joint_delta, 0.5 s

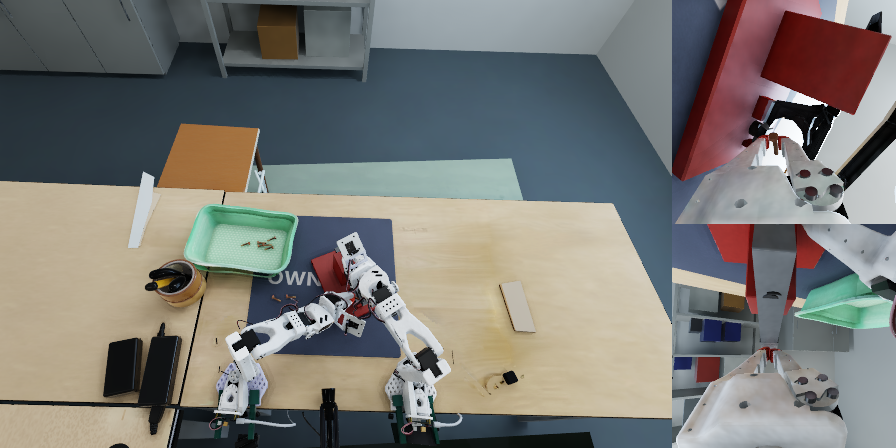R joints -37 -19 19 25 91, 247 -28 144, 75 45 -48, -52 85 -2, 0. L joints 51 6 36 -17 21, 188 -55 59, 53 -72 -44, 50 -16 85, 8. Camera -103 -3 871, 52 -1 -85, 2 -100 2

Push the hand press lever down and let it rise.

R500423412678499500 L500500500500500492
